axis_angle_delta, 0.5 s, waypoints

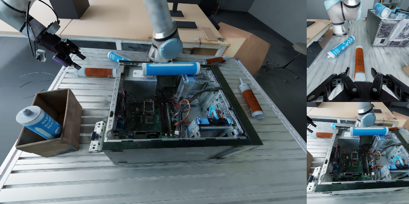R 197 -419 80, -1 65 -76, 100 1 0, 76. Camera 737 -123 486, -60 11 -80, 5 99 10

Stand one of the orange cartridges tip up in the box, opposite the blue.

position: -0.1 -0.1 -5.5; rotation: -0.81 -0.48 0.34 0.2; gripper: 7.6
